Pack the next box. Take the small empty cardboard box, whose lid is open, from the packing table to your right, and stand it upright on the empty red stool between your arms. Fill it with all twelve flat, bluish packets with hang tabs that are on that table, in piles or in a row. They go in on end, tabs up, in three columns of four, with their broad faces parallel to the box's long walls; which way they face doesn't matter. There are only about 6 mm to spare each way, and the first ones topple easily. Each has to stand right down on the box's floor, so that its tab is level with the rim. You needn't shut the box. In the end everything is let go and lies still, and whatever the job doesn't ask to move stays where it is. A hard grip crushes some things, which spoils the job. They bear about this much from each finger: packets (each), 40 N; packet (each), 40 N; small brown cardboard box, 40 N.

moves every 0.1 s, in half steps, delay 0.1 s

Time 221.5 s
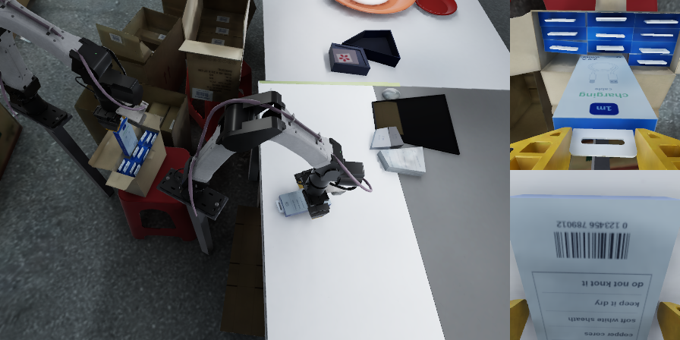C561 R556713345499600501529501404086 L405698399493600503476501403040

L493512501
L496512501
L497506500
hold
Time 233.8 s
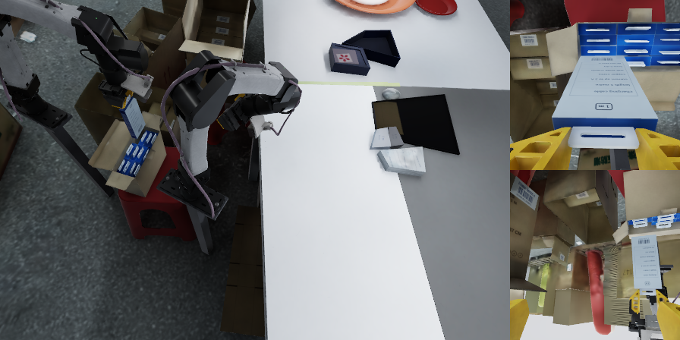C561 R492680405437567539447500415086 L411686412498600499475498403040

R504500502 L490522504505500509500
L496512504504500504500
L497506503
hold
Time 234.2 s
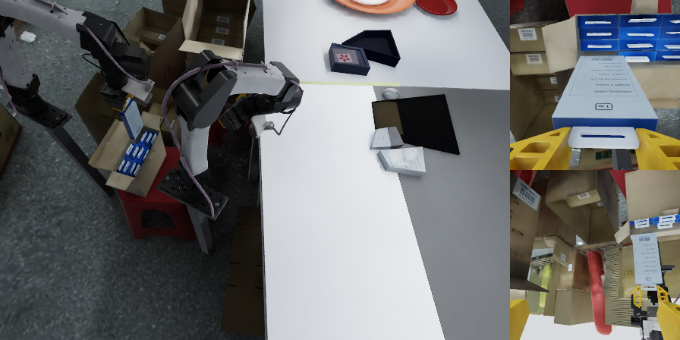C561 R493680405437567540447500415086 L410689413494600501474500403040

hold
hold
hold
L503504500
L504512499
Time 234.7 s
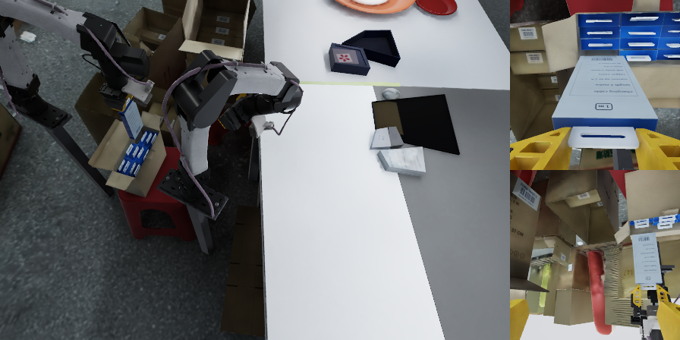C561 R493680405437567540447500415086 L410689413494600502474500403040

L503518500
L500522500
L497524500
L497522500
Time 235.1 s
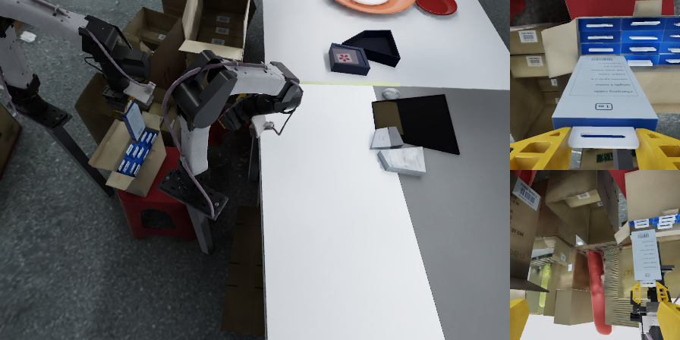C561 R493680405437567539447500415086 L411692413495600501474500403040

L497520500
L497520500
L497514500
L497508500
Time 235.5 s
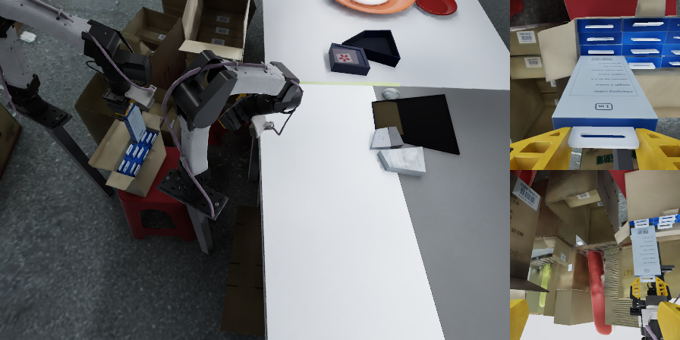C561 R493680405437567539447500415086 L411695413495600501474500403040

L497504500
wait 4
L500502506
L497504511
L496506517
L495504521
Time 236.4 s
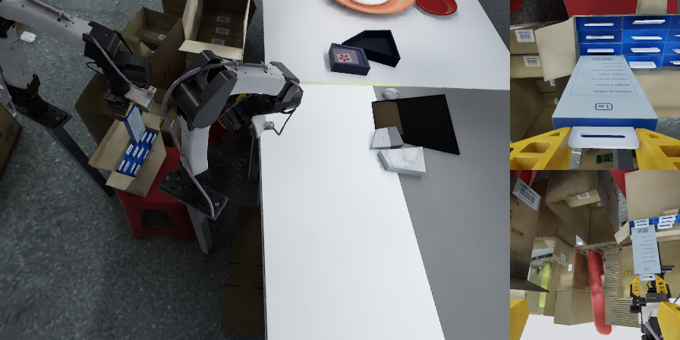C561 R493680405437567539447500415086 L410696413494600502474500403040

L498500518
L501498516
L499500511500500500500
L498504513
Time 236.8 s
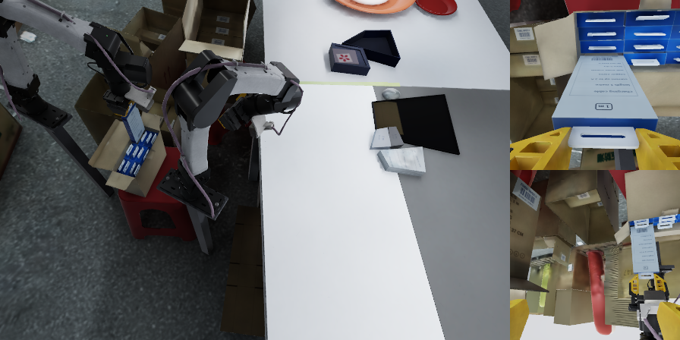C561 R493680405437567539447500415086 L409697414493600502473500404040

L495510513
L492512512500498503500
L492514512
L494516514
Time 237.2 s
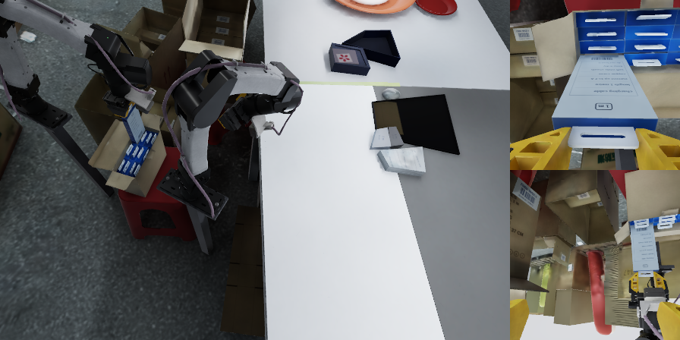C561 R493680405437567539447500415086 L409699414494600502473500404040

L495512513
L495506513
L497502511
L497502511
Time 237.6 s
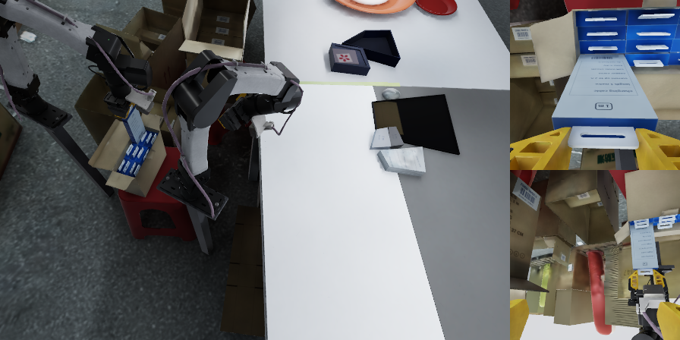C561 R493680405437567539447500415086 L409700414493600501473500404040

L495502510
L497502511
L495502510
L495502507
L497502506
L497502503
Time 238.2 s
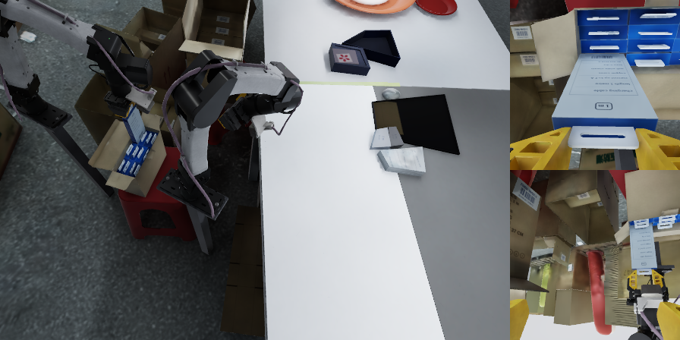C561 R493680405437567539447500415086 L409700415493600501474499403040

L497502503
L498502504
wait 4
L499510501
L500518500
L500538494
L503552492504498502500
L503564492
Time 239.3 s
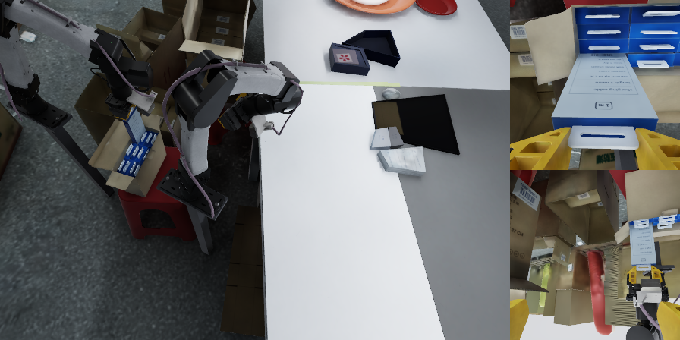C561 R493680405437567539447500415086 L408705415492600501474499403040

L502568493
L502570496
L502570496
L502566496
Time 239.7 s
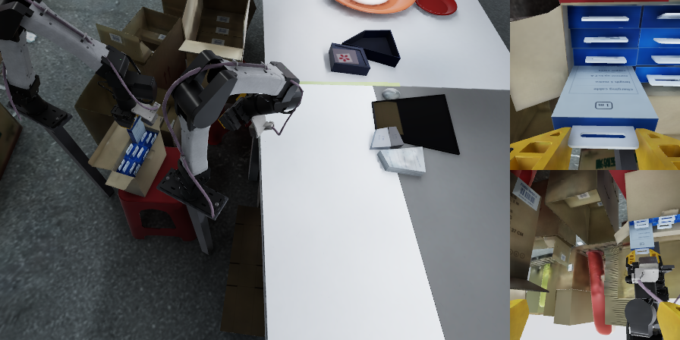C561 R493680405437567539447500415086 L408716415491600501474499403040

L502562496
L502554496
L502550496
L502538493
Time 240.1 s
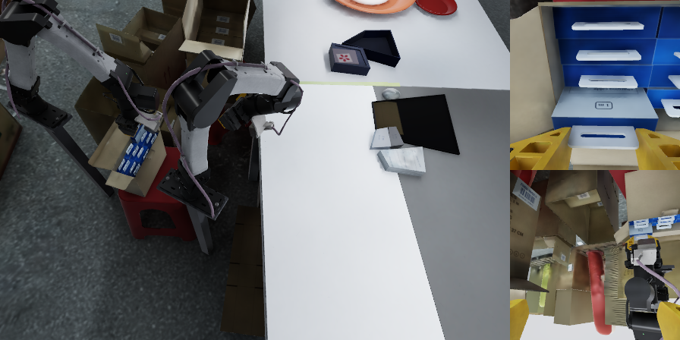C561 R493680405437567539447500415086 L407728416491600502474500403040

L502528493
L503512492
L502506493
L503502492
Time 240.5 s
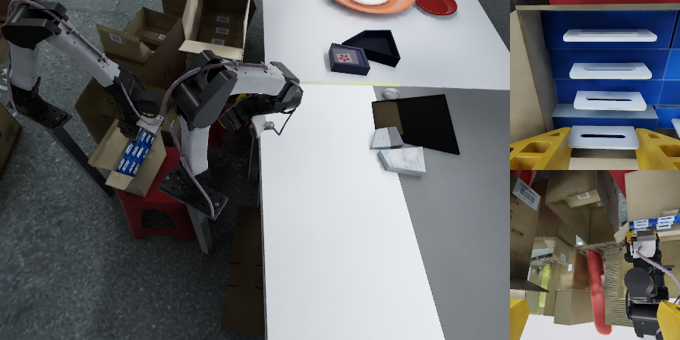C561 R493680405437567539447500415086 L407733416491600502474500403040

L503502492
L503500492
L503500492
L503500494500498500514
L503500497500498500506
L504500496
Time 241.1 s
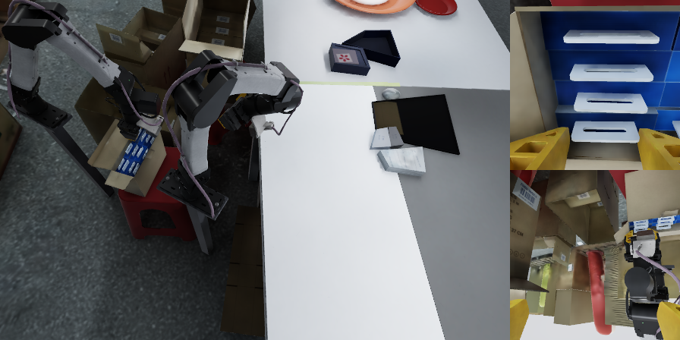C561 R493680405437567539447500415086 L407733416491600503475500403045

L503500497
L504498496
L506496497
L506496497
L507484496
L507470496
L506432483497502494500
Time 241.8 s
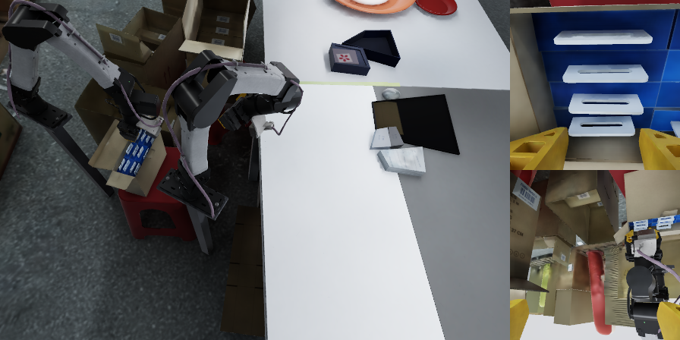C561 R493680405437567539447500415086 L407733415490599503475501403047

L507396472498502491500
L523360442495500480513
L542344413493502471513
L555354403491500470513
